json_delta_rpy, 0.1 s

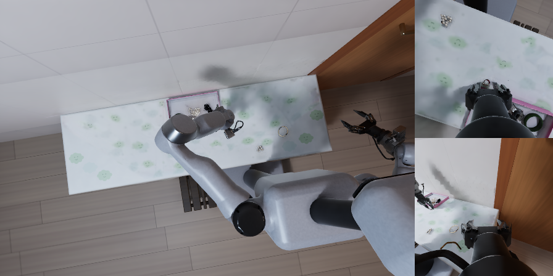R 288 -438 231, 71 33 -62, 40 -92 -3, 88. L 361 195 16, 0 1 -100, -35 94 1, 42. Camera 212 297 1284, 8 -2 -100, -17 -99 0

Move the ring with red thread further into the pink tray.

{"left": {"rotation": {"roll": -0.1, "pitch": -0.2, "yaw": -0.1}, "grip": 0.43}}
